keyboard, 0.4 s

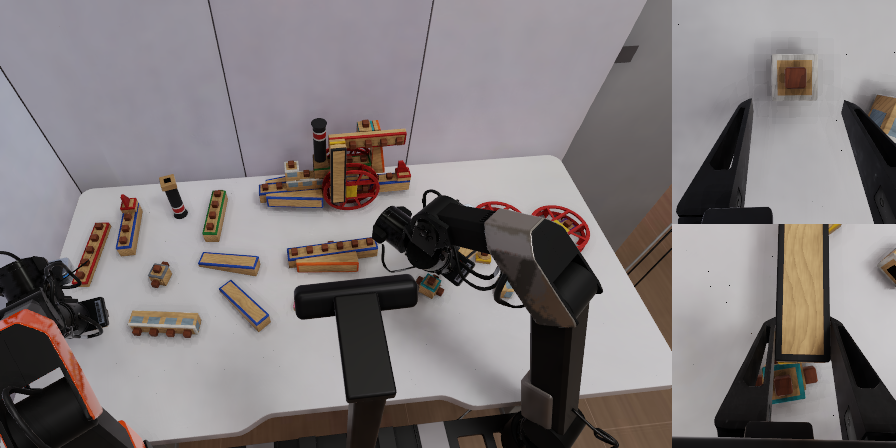R 227 749 506, 45 77 44, 69 1 -72, 31. L -454 774 394, -16 87 47, 95 0 31, 55. Camera 830, 0 78 62, 100 0 0

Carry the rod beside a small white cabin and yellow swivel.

R> d64 f21 s75 e19 l2 x31 L> x1
